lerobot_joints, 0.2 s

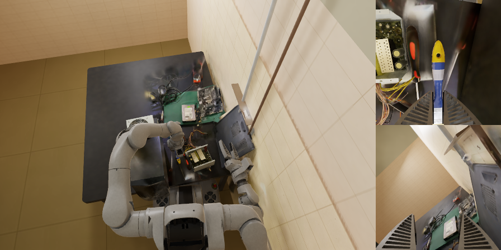R joints -138 -17 13 -135 60 -4 7, 447 -253 322, 98 19 -11, 7 -75 -65, 78. L joints -17 2 145 -77 -12 -9 -42, 519 48 118, 11 7 -99, -26 97 4, 15. Camera -123 -19 1537, 51 -2 -86, -6 -100 -2
{"right_j1.pos": -138.0, "right_j2.pos": -16.8, "right_j3.pos": 12.9, "right_j4.pos": -134.9, "right_j5.pos": 60.3, "right_j6.pos": -4.0, "right_j7.pos": 6.8, "right_grip.pos": 65, "left_j1.pos": -16.8, "left_j2.pos": 2.0, "left_j3.pos": 145.1, "left_j4.pos": -76.9, "left_j5.pos": -12.4, "left_j6.pos": -8.6, "left_j7.pos": -41.8, "left_grip.pos": 13}

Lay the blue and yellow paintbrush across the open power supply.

{"right_j1.pos": -138.0, "right_j2.pos": -16.8, "right_j3.pos": 12.9, "right_j4.pos": -134.9, "right_j5.pos": 60.3, "right_j6.pos": -4.0, "right_j7.pos": 6.8, "right_grip.pos": 65, "left_j1.pos": -13.7, "left_j2.pos": -0.7, "left_j3.pos": 140.7, "left_j4.pos": -74.2, "left_j5.pos": -11.5, "left_j6.pos": -6.3, "left_j7.pos": -45.9, "left_grip.pos": 8}
